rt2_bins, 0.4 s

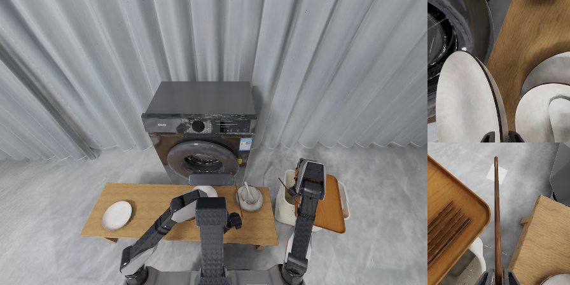R 281 -442 496, -20 4 -98, -37 92 12, 3. L 235 22 446, 63 31 -71, -62 -35 -70, 7. Camera -90 -29 1393, 66 2 -75, 0 -100 -3

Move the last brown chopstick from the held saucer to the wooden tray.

0 136 90 108 121 125 87 255 145 169 128 128 127 163 255
